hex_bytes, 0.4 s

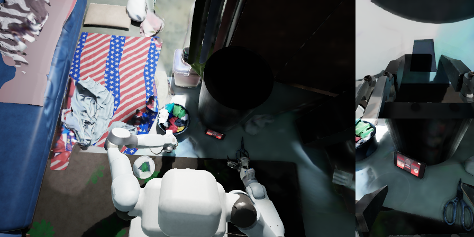R 389 1351 213, -16 59 79, 98 0 20, 101. L -42 1560 279, 0 100 0, 100 0 -2, 53. Camera 1570, 1 95 32, 100 -1 0

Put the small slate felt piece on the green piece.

80080080080080080000080C8068027FA7FE7F97A1
